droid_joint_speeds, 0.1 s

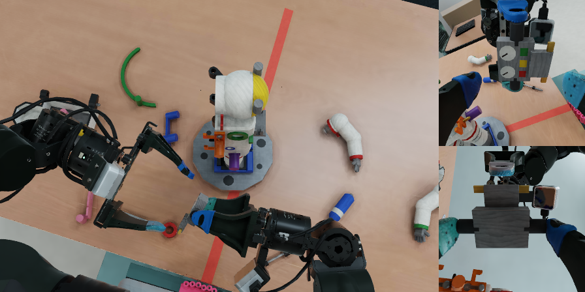R joints -1 23 -22 87 -71 -36 72, 172 21 236, -7 99 9, -35 -11 93, 82. L joints -32 -64 68 92 7 -38 -60, 176 67 240, -18 -97 -18, -92 23 -33, 78. Camera 60 -38 912, 30 9 -95, 28 -96 0

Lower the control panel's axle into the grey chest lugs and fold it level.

[0.00, 0.00, 0.00, 0.00, 0.00, 0.00, 0.00, 0.57, 0.07, 0.16, 0.00, 0.10, -0.11, 0.02, 0.34, 0.18]
